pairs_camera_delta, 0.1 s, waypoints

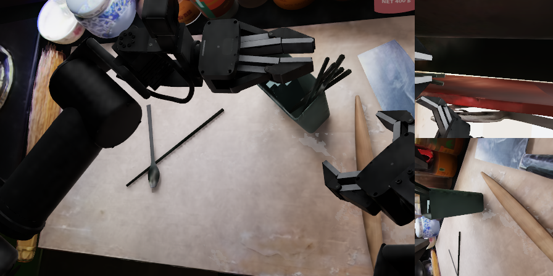R 187 8 548, -21 -36 91, -71 69 11, 81. L 115 -101 536, 96 3 -29, -12 95 -29, 20. Camera 735, -37 -25 -89

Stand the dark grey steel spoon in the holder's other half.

R: position x=-1 y=+0 z=+0 rotation rx=+0.5 ry=-0.2 rz=+0.4 grip=+1 | L: position x=-40 y=+1 z=+7 rotation rx=+0.5 ry=-0.4 rz=+0.1 grip=-1
